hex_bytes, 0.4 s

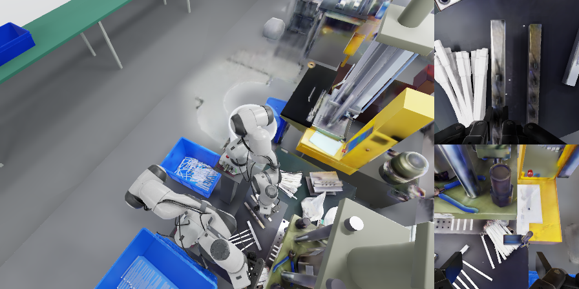R 154 1095 -49, 41 88 -25, -50 -1 -87, 88. L 295 1411 322, 2 100 -1, -83 1 -56, 14. Camera 1555, 0 87 50, 100 0 0

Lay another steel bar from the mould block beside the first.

8008008008008008000037FF80F93D800800800FFA
